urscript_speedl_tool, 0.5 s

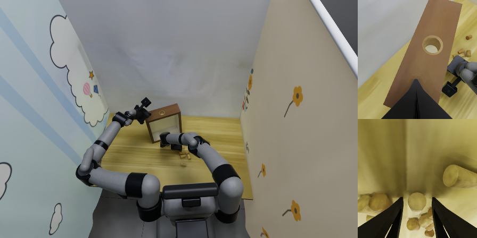R -10 1260 571, 34 94 0, -1 0 100, 39. L -192 996 665, 55 70 46, 63 1 -77, 0. Camera 1277, -1 84 54, 100 2 0

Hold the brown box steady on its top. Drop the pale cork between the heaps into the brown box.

speedl(in_tool([0.003, -0.001, 0.002, -0.01, 0.00, -0.01]), a=5) # right
rq_move(189) # right
speedl(in_tool([-0.007, 0.004, 0.006, 0.00, 0.00, 0.00]), a=5) # left
rq_move(255) # left
